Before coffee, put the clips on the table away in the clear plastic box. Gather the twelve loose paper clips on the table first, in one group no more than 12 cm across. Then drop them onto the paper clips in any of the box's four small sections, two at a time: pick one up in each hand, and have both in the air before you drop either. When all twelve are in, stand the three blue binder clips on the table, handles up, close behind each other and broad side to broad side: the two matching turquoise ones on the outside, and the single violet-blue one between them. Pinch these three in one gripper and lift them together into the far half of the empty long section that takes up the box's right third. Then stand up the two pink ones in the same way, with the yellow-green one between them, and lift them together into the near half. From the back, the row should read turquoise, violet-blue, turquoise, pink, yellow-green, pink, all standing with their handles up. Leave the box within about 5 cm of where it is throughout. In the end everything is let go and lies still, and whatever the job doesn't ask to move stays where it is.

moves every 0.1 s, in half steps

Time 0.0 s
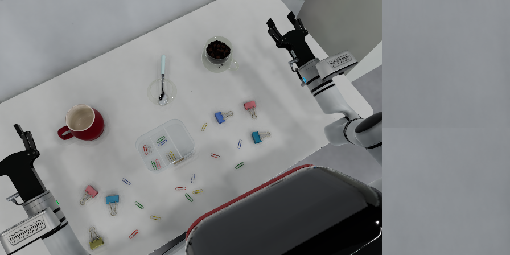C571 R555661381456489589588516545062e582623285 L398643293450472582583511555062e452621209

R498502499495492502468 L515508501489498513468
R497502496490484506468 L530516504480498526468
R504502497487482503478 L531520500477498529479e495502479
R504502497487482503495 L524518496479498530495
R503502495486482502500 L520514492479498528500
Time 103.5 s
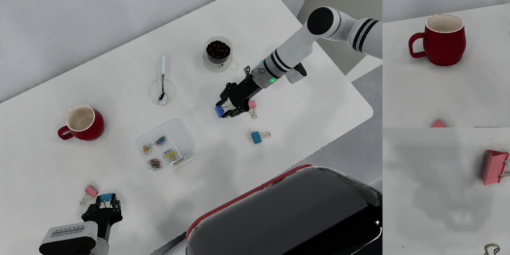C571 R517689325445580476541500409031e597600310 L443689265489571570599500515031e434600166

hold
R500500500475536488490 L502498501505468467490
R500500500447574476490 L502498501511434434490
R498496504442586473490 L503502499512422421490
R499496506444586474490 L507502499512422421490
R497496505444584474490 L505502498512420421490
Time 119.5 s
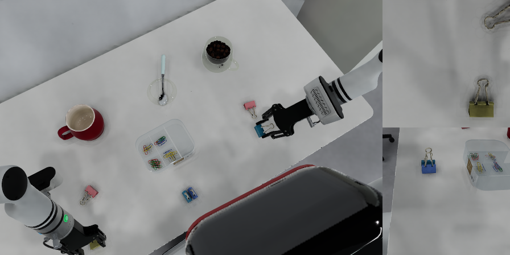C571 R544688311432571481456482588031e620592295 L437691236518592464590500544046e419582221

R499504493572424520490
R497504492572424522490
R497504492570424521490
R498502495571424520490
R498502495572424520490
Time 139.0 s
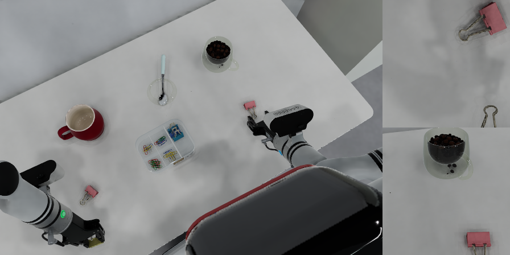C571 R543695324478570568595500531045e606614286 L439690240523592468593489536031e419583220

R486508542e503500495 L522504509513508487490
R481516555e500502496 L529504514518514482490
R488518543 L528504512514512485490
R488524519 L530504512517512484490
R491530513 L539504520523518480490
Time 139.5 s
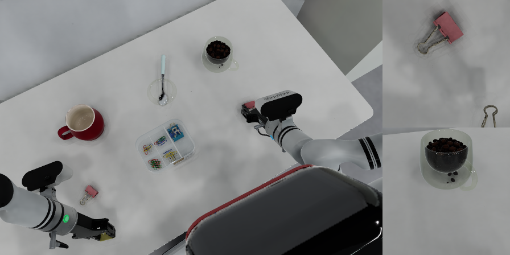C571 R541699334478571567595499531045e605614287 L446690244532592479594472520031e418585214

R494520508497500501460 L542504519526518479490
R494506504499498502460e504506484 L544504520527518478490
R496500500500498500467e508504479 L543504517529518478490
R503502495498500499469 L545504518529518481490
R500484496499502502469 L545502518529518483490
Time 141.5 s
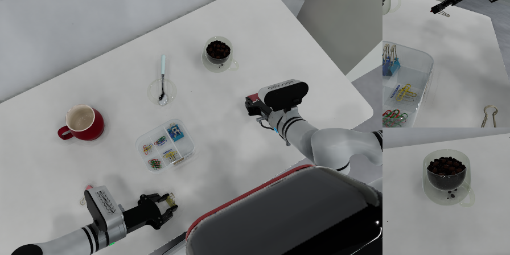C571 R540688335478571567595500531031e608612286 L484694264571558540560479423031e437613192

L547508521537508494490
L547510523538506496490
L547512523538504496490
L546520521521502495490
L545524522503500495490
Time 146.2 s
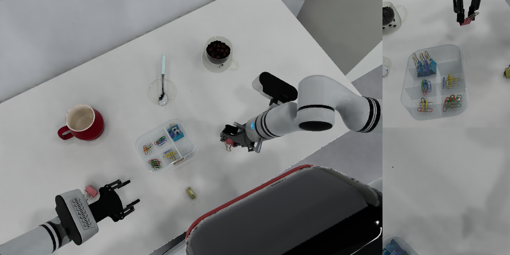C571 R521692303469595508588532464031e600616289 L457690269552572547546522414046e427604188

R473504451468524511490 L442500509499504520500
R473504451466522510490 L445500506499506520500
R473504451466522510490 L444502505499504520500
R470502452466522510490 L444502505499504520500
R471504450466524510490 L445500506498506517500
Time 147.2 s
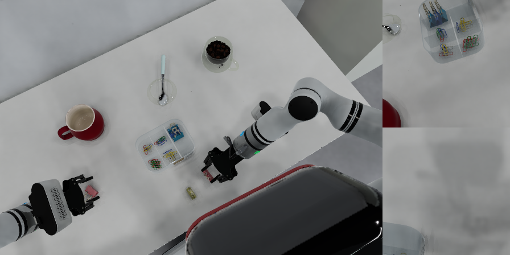C571 R507695280449580469561508421031e596621282 L432691271532585541531531410046e421596194

R464514451463518511490 L474500503498502508500
R466520461477512506490 L485500504515542523500
R467524468492504503490 L495500502530582539500
R478516478 L503498504532592543500
R487508489e496498512 L503498504532592543500
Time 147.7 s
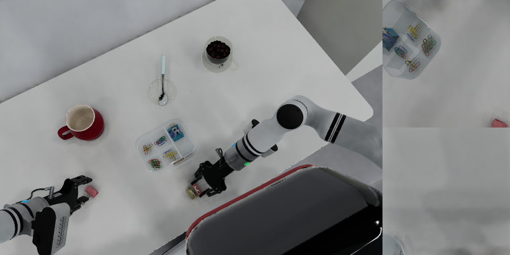C571 R500700272444574462555500417031e592623278 L429691271530586540468549419046e420595195

R495502497500498500514e502494519 L504496506532594543500
R501500503500500500511 L504496504532594543500
R504496504500500500510 L504496506532594543500
R505492503 L502498505532592543500
R513476506 L500498504533592541500
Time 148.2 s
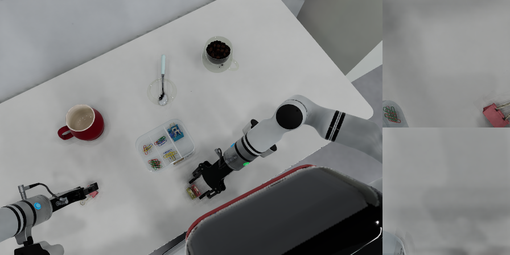C571 R500699272444574462556500417041e593623280 L429691272530587540407535494046e420596195

R515464510 L501498503530584538500
R515474510e521486517 L502498501520552523500
R513480506e519488516 L502498501513534515500
R511480505 L501498503513530515500
R509478504 L500498504511528514500
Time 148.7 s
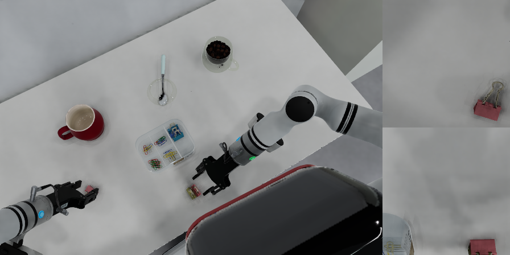C571 R503692274444573462556500417041e596620283 L429691272530587540410513541046e421596194

R509482504 L500500500508522511500
R510486503 L499498502507518508500
R508488502 L501498503507518508500
R508488502 L501498503507518508500
R508486502 L501498503507518508500
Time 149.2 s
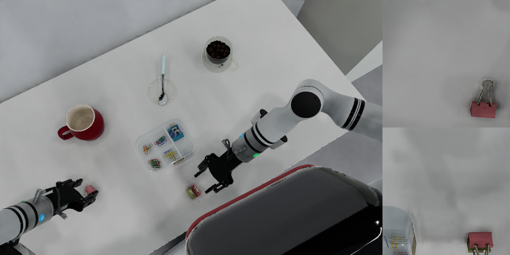C571 R504689275444574462556500417041e598619284 L429691272530587540418503557046e421596194

R508490502 L499498502504512504500
R504496500
hold
L503498504
L503498504
L503498504
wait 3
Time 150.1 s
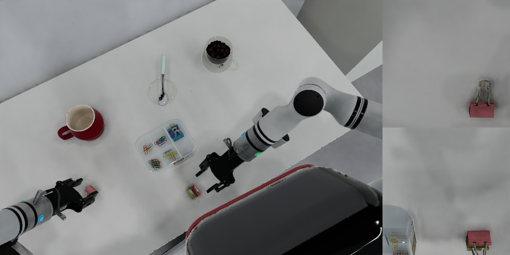C571 R504688275444574462556500417041e599618285 L429691272530587540420501560046e421597194

R505498503510488498511 L497524496
R508496506521476497511 L494550490
R509494509526470497507 L496554489
R509496509524468496500 L501544494
R509496509522466495500 L503526499500500500460
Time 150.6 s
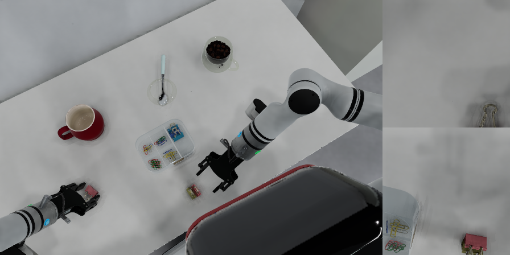C571 R507687276454581464572511432052e596617291 L428701270531587540420501560040e424601196

R508496511524466496500 L502510501500500500460
R508496511522466495500 L499502502502500501467
R508496511522466495500 L498502499499500502470
R506494510520466496500 L499484497499500502470
R507494508518466496500 L500466496500500500470
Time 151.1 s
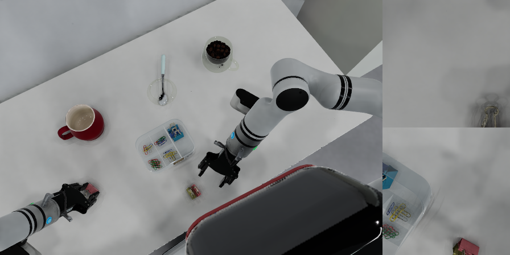C571 R509686278468589467589517459052e589613300 L429699271531586540420500560031e424600196

R506496510516468495500 L494452495
R504496509513472496500 L493452492
R505496507511480496500 L493454496
R504498504507486499500 L492472494
R504498504510478498500 L494490495
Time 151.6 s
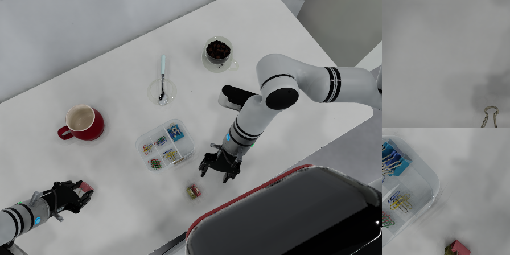C571 R511685279477593470596518480052e583610306 L428689271531586541420500560031e420595192

R507496508512470495500 L496498494
R506494510513464493500 L497500496
R507494508513464493500 L497502496
R506494505512464495500
R504494504510462494500
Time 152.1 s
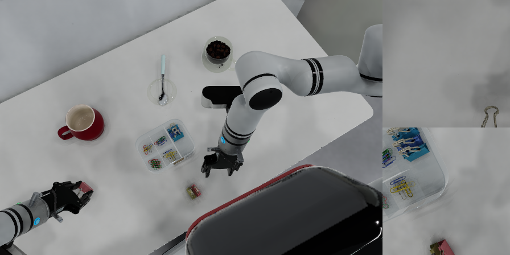C571 R514684281491596475598512512052e573606311 L428689271531586540420500560031e420595192

R506494505508462493500e449474522
R504494504508462493500
R505494507506464492500
R505494507507464490500
R507494504504462491500
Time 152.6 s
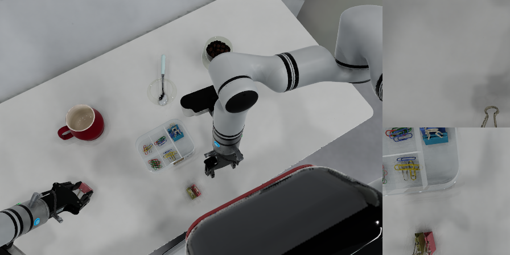C571 R516683282504598480591504541052e563601315 L428689270530586540420500560031e420595192

R505494503503462490500
R501496503503480495500
R496498498501494498500
hold
hold
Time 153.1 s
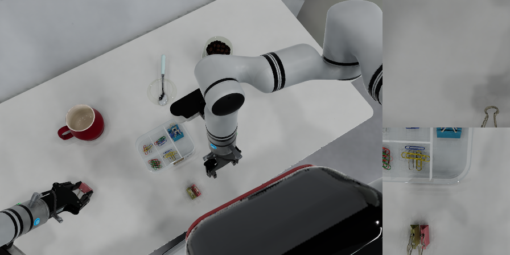C571 R516682283511598483583500555052e557598315 L428689270530586540420500560031e420595192

hold
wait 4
L500500500485460481490
L500500500471420463490
L504498502468410457490
L504498502468408457490
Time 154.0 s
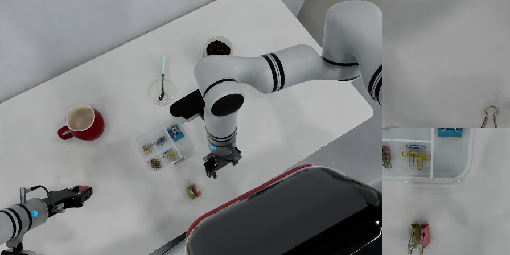C571 R516682283512598483583500555052e557598315 L428689270530587540405526514031e420594193

L501498503468408457490
L501498503468410457490
L503498504469408455490
L505498503470408456490
L506500501469408455490
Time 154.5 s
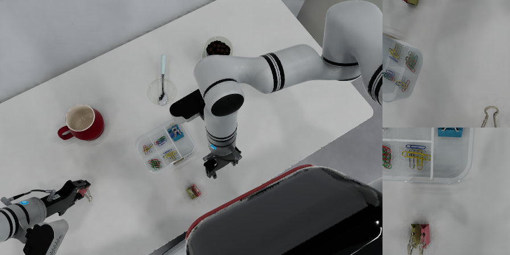C571 R516682283512598483583500555052e557598315 L428689270530586540449550430031e420594194

L503502499468408457490
L502500501468408457490e493488501
L503498504470408458490e493486501
L530498504483446467490
L561502499498484477490
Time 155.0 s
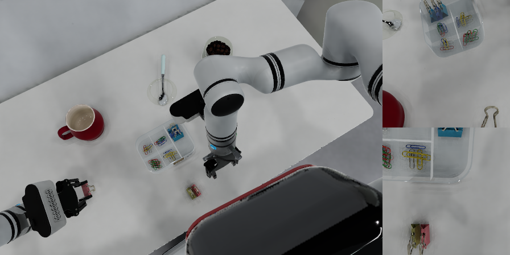C571 R516682283512598483583500555052e557598315 L431689270532585541532531410031e419593193

L555506496502496483490
L555504496502496483490
L566504497501494480490
L579504495501494476490
L580504495501494476490
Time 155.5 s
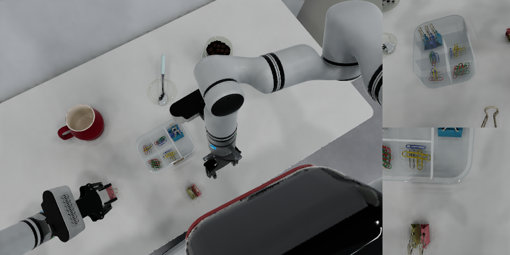C571 R516682283512598483583500555052e557598315 L447691268544579543541525412031e423598190

L581504494501494476490
L581502494501494476490
L580502493500494478490
L581502494500496478490
L580502495499496475490
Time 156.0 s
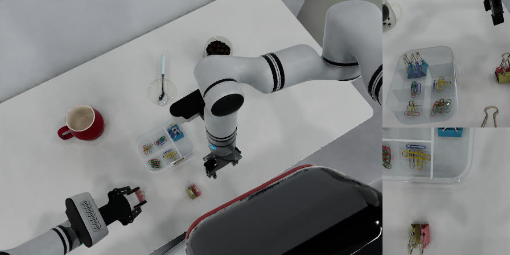C571 R516682283512598483583500555052e557598315 L465692267556569546550517415031e429605187

L580506495499496475490
L580508495498496477490
L580508495496496476490
L578514501496496476490
L577520503498496477490
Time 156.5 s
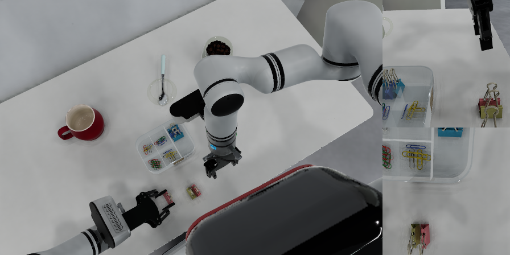C571 R516682283512598483583500555052e557598315 L483695266566559547555505416031e437613189

L565516503499498479490
L549516509499498488490
L536520518
L524514514
L516508508
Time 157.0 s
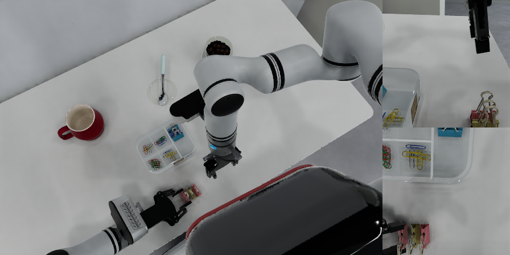C571 R516682283512598483583500555052e557598315 L492700267569554547556500417031e443618193

L507502504501502498514
L504498504501502498512
L501498503500500500510
L503496504
hold
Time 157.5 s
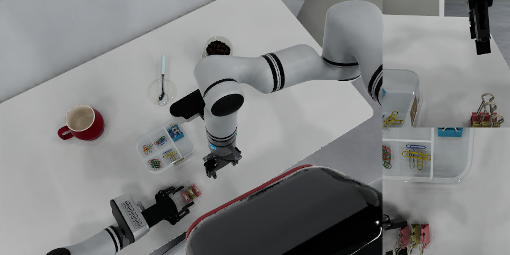C571 R516682283512598483583500555052e557598315 L493700268570554547556500417042e444618194

hold
hold
L500496500
L498492499
L489476495
L484462487
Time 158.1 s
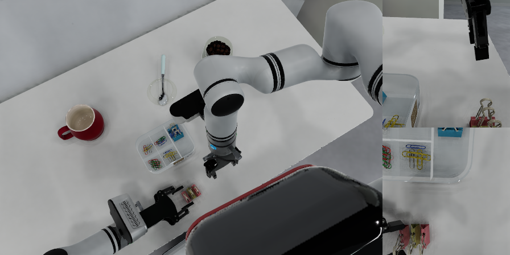C571 R516682283512598483583500555052e557598315 L493697267570554547556500417042e442617192

L477448484
L473440482
L479462488
L490490493
hold
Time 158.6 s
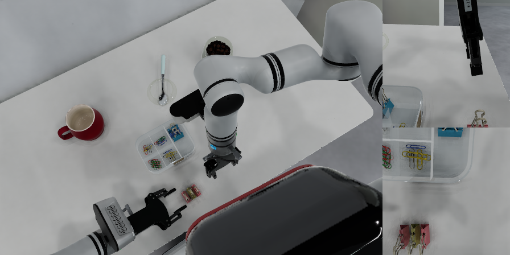C571 R516682283512598483583500555052e556598314 L489687265570554547556500417042e436612185

hold
hold
R475502483 L496498498
R450504466 L493498496
R451504464 L493498496
R449504463 L490496497
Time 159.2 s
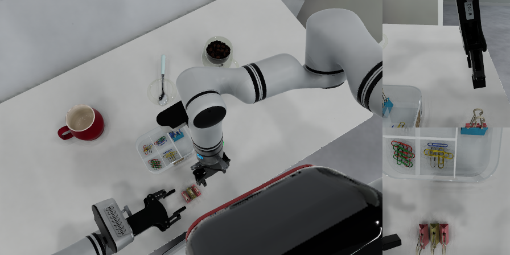C571 R509683278512598483583499555052e548599311 L488687264570554547555500417042e436611184

R443504463 L488496496
R434504454 L486496497
R444514459 L482494496
R456524467e456490471 L479494494
R476530481e474492485 L475492492
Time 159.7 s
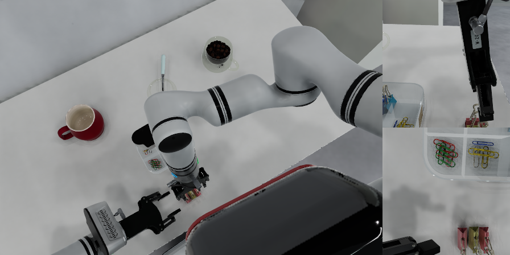C571 R497687270512598483583499555052e537599303 L484686262570554547555500417042e435610183

R487530494 L476492490
R496528498 L474492489
R499524497 L474492489
R499516497 L473492491
R500510500e495488506 L473492491
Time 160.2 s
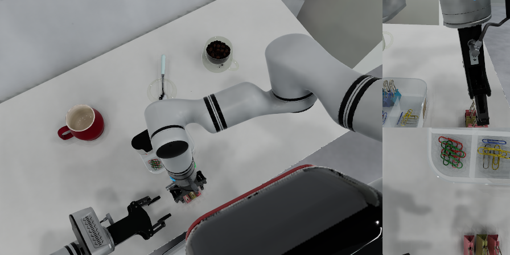C571 R497693269512598483583500556052e535599301 L479684259570554547555500417042e433608182

R497506501499500502460e494484508 L473492491
R493498505501500503460 L473492491
R497500505502500501460 L473490491
R499500502500500500479 L474490494
R499500502500500500485 L476492495
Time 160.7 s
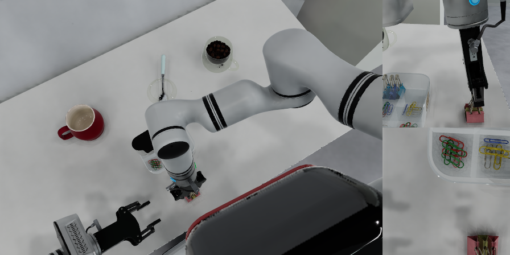C571 R497693269512598483583500556015e535598302 L473683256570554547556500417042e431606181

R499500502500500500485 L478492496
R499500502500500500485e495484506 L479492494
Re492482507 L479492496
R497494501 L481492497
R499488502 L483492498
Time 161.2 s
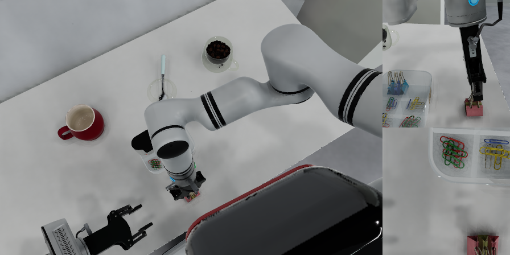C571 R496692269512598482583500556015e534595303 L468681254570554547556500417042e430605181

R502470501 L486494497
R502458501 L487494500
R499466502 L490494502
R501474503 L494496504
R502476501e494470513 L496496503
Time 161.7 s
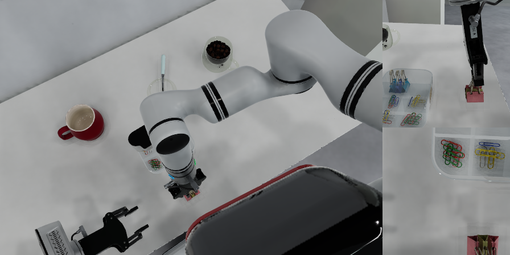C571 R496685269512598482583500556015e534592306 L466681253570554546556500417042e429604181

R503476499e494468513 L496496504
R499480502 L496496504
R500484500 L496496504
R503486499 L496498503
R503486499 L496498500
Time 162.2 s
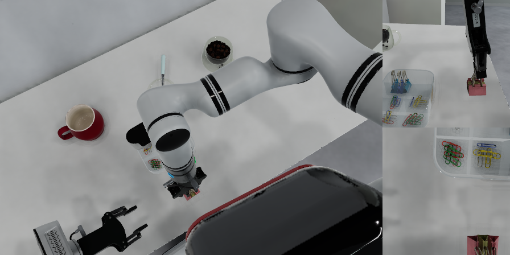C571 R496680269511598483583500556015e533588307 L466680253570554547556500417042e429604181

R503484499
R503488499
R503494499
hold
hold
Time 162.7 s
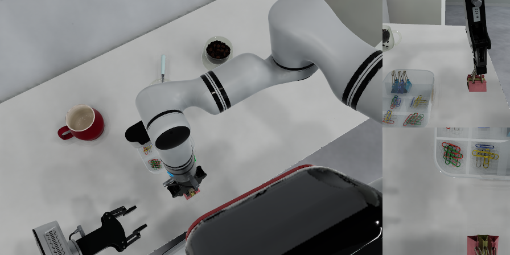C571 R496679269511598483583500556015e533587308 L466680253570554547556500417042e429604181

hold
hold
hold
hold
hold
R499502511500516500490
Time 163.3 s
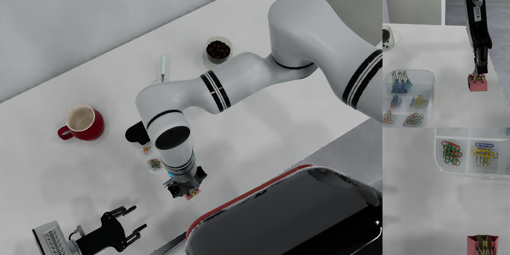C571 R496678269512598483583500556015e533586308 L466680253570554547556500417042e429604181

R496502522500532500490
R496502531500538500490
R494500530500538500490
R494500530500538500490
R494500530501538503490
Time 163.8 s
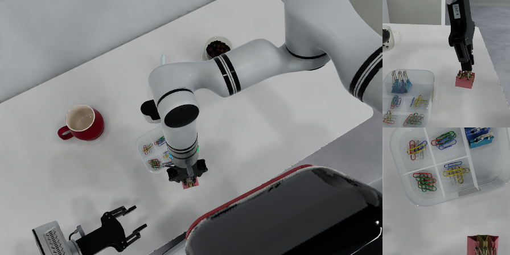C571 R495679276505598480597500524015e539587312 L466680253570554547556500417042e429604181

R494500530501538503490
R494500530500538500490
R494500530500538500490
R494500530500538500490
R496500531500536500490
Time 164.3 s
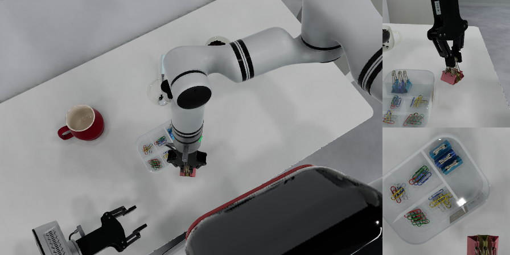C571 R494678283498598479599500489015e545587316 L466680253570554547556500417042e429604181

R494500530500536500490
R494500530500538500490
R494498530501538503490
R496500531501538503490
R496500531500536500490
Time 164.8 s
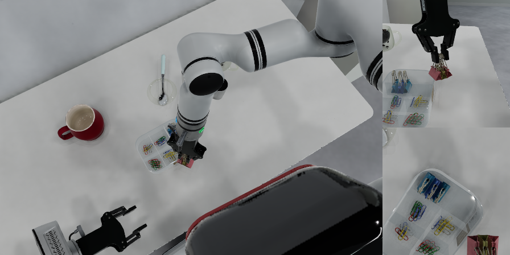C571 R492678290491598481590500456015e550588318 L466680253570554547556500417042e429604181

R495500533500536500490
R493500532500538500490
R496502531500538500490
R495504529500538500490
R496506531502536501490
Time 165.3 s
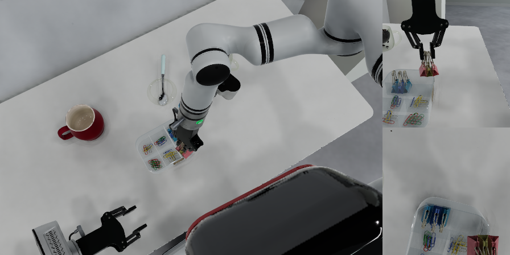C571 R491679297486598485570499428015e554588319 L466680253570554547556500417042e429604181

R494506530502536501490
R495510524500532500490
R496516521500526500490
R498526513500514500490
R499532502
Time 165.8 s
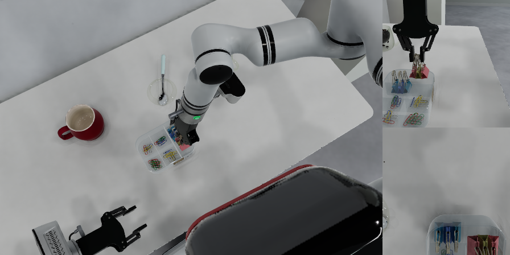C571 R490682303483598489553500415015e556591319 L466680253570554547556500417042e429604181

R502540496
R500544496
R500538496
R500532496
R499522497
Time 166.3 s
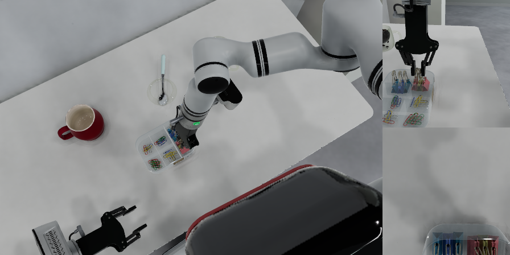C571 R490691303483598489553500415015e555595316 L466680253570554547556500417042e429604181

R502514496
R499508497499500502514
R501506498500500500514
R501500498500500500512
R501496498
